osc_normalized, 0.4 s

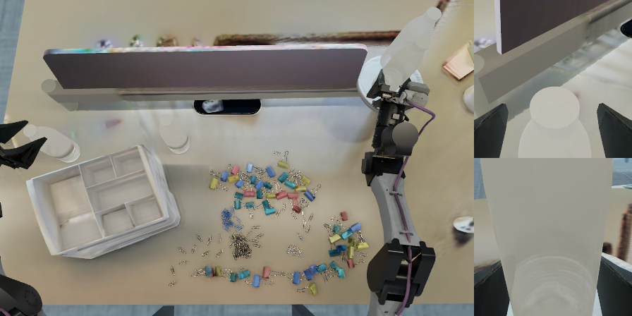R 726 -412 227, 95 -22 22, -23 -97 1, 59. L 583 501 203, 76 -64 -1, -64 -76 0, 66. Camera 316 -3 1002, 24 -1 -97, 0 -100 1

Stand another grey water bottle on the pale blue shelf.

[0.013, 0.026, -0.025, -0.005, -0.002, 0.005, 0.08, 0.000, 0.000, 0.000, 0.000, 0.000, 0.000, -0.51]
